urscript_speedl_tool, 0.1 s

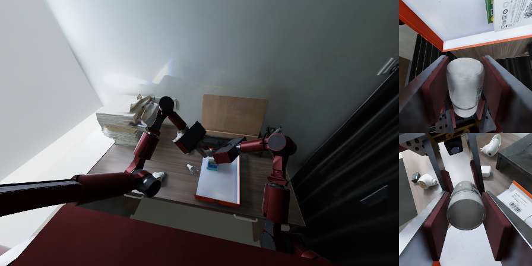R 60 499 416, -66 64 39, 64 21 74, 28. L 33 522 432, 66 65 -38, 50 0 86, 29. Base. Head 10 42. Camera 704, 0 67 74, 100 0 0

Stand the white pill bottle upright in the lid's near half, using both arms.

speedl(in_tool([0.007, -0.003, -0.003, -0.02, -0.04, -0.01]), a=5) # right
rq_move(193) # right
speedl(in_tool([0.002, -0.002, 0.004, 0.00, -0.11, 0.00]), a=5) # left
rq_move(191) # left
set_base([0.000, 0.000, 0.02])
set_head([0.00, 0.00])
